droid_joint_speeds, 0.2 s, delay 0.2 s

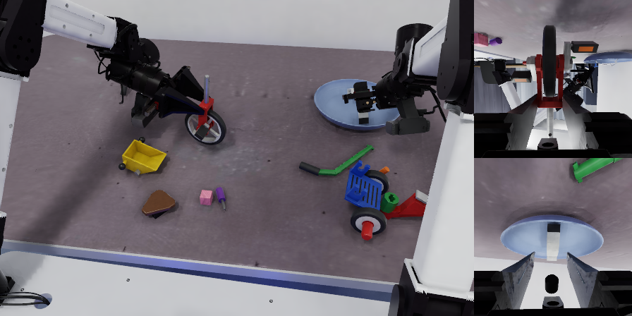R joints -2 112 74 -8 -11 164, 514 -279 66, 66 19 -73, -30 95 -3, 46. L joints -12 127 93 -54 74 -90, 381 55 112, -19 -95 -26, 98 -20 1, 35. Camera -250 -122 550, 74 13 -66, 17 -99 -1

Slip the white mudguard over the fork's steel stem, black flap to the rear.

[0.00, 0.00, -0.01, 0.01, 0.02, -0.01, 0.48, 0.00, 0.00, -0.01, 0.00, 0.00, -0.04, 0.77]
